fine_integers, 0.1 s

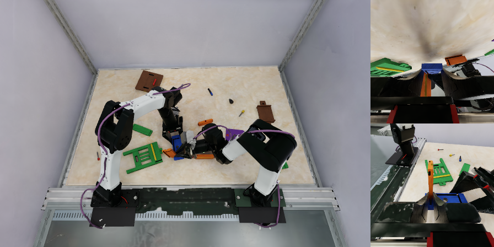R 175 43 70, -12 98 -17, 99 13 0, 10. L 250 44 52, -31 -27 -91, 12 -96 24, 46. Camera -108 -19 862, 48 3 -88, 0 -100 -3
17500,4345,6958,-12355,-13980,-10334,966,24994,4367,5197,28404,1174,-4777,4589

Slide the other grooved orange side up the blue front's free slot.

17133,4694,6948,-12393,-13861,-10271,0,24849,4063,5299,28237,1163,-4861,3414
